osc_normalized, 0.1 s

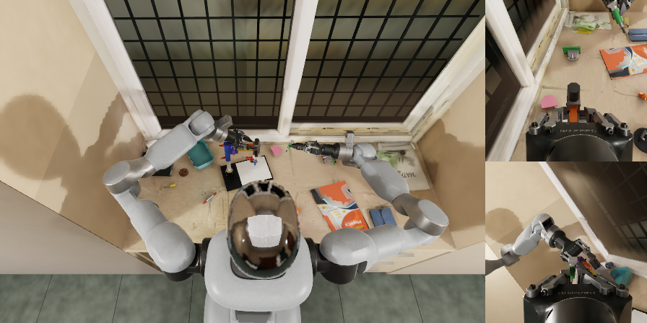R 492 -160 345, 16 99 0, 80 -13 -58, 10. L 551 5 264, 16 -68 -71, -98 -17 -6, 36. Camera -151 26 1309, 50 2 -86, 0 -100 -2

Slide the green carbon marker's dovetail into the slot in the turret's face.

[0.000, 0.000, 0.000, 0.000, 0.000, 0.000, 1.00, 0.007, -0.008, -0.010, 0.003, -0.003, 0.001, 0.29]
